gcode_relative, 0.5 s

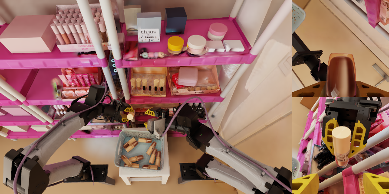R 185 -25 130, 35 90 -27, 72 -7 69, 45. L 228 54 97, 10 -85 -51, 68 -32 66, 26. Camera -101 -27 742, 55 1 -84, -1 -100 -2

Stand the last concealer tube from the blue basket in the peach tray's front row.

T1 G91 G1 X4.6 Y24.1 Z4.3 A0.3 B-0.7 C-0.4 S46.0
T2 G91 G1 X0.0 Y0.0 Z0.0 A0.0 B0.0 C0.0 S13.5
